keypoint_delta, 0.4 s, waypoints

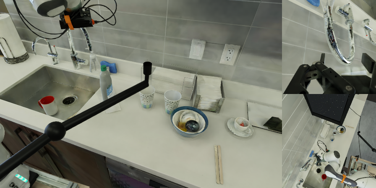R -330 329 959, -17 70 69, -97 0 -24, 73. Camera 722, -1 65 76, 100 1 0

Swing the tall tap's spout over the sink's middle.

R499497520502499501494500498
